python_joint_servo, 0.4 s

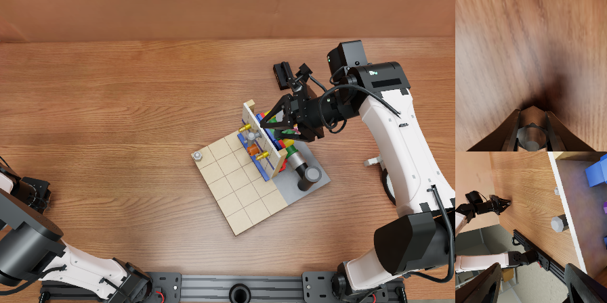R joints 8 99 96 -79 -54 11, 313 -61 270, -5 80 -60, 0 -60 -80, 57. L joints 53 110 66 -41 -4 -27, 204 530 14, 0 10 -99, 98 -19 -2, 22. Camera 25 33 888, 36 0 -93, 0 -100 0
right.servo_j([0.145, 1.732, 1.677, -1.383, -0.938, 0.195])
right.gripper.move(0.057)
left.servo_j([0.932, 1.928, 1.151, -0.715, -0.069, -0.465])
left.gripper.move(0.022)

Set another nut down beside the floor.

right.gripper.move(0.058)
left.servo_j([0.959, 1.860, 1.212, -0.851, 0.036, -0.386])
left.gripper.move(0.000)
